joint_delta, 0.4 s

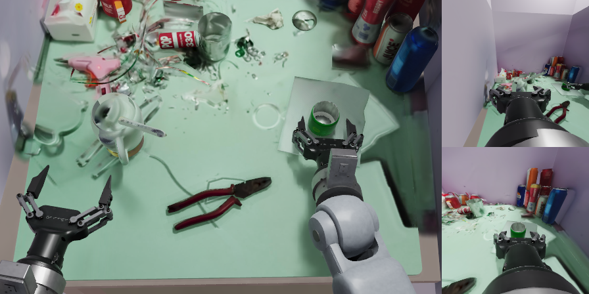R joints -70 73 12 99 27 -27 26, 569 -227 37, 87 -8 -49, -9 -100 0, 83. L joints 110 -72 -34 -130 -16 13 0, 418 203 177, 95 -18 -26, -19 -98 1, 102. Camera 89 -17 1030, 39 -1 -92, -2 -100 0

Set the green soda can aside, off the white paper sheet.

R513478475494533512521452
